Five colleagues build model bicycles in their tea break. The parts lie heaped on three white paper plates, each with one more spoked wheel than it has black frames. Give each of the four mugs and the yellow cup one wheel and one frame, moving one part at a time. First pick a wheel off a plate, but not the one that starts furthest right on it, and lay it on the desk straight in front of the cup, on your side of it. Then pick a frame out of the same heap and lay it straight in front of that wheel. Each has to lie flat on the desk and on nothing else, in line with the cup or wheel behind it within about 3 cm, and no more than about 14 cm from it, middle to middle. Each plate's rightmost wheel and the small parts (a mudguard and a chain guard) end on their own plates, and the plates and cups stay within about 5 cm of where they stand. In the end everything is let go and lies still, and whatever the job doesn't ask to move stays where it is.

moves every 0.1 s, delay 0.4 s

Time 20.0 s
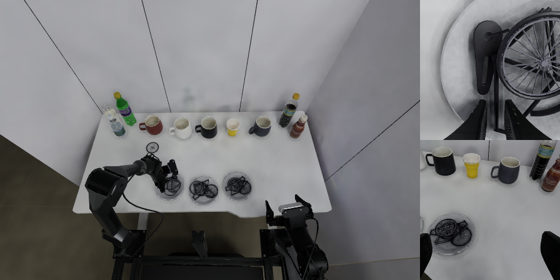C560 R561704308491548587599492515100 L442766345499600502536502407015

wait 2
L499493500500500507497
L497485500500500515497
L491480501501499521497
L485477501501499523497
L473477501501499523497
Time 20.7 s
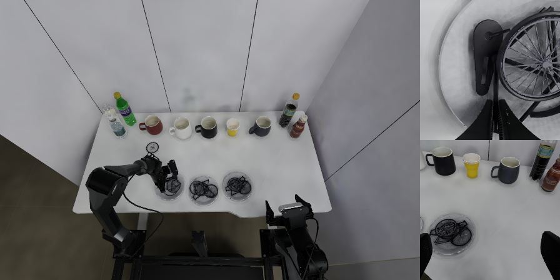C560 R561704308491548587599492515100 L441767345499600501536501407004

L466479502501499521497
L472483502502500515497
L475487503502500509497
L477490503503499504497
L476491502
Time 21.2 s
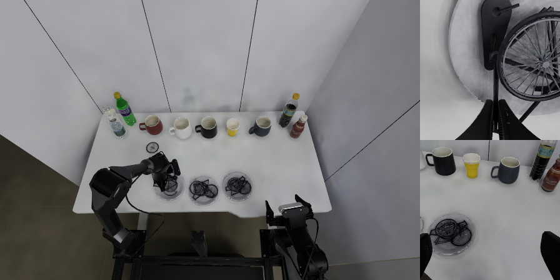C560 R561704308491548587599492515100 L437761345474596500534510407004

L478492501
L483493502
L489493503
L492493503
L492492503
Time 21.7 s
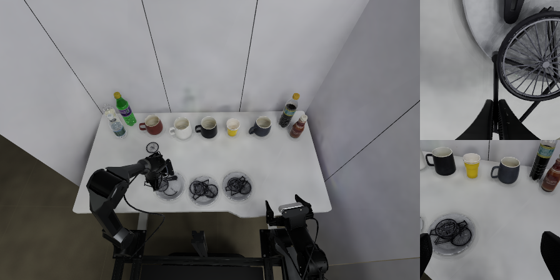C560 R561704308491548587599492515100 L427759345464593500534513407004

L491492503
L490491503
L491492503
L494493502
L497494502
